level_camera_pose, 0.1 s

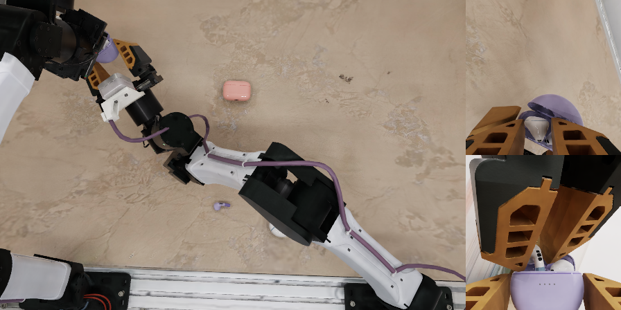R -211 594 380, -54 -44 72, 84 -38 39, 49. L -230 572 376, -2 87 50, 47 -44 77, 15. Camera 802, 1 95 31, 100 -1 0
R447648345446456572584462539049 L443643344498587550547456577015

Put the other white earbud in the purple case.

R447648345446455571584462539042 L442643344498587550547457577030
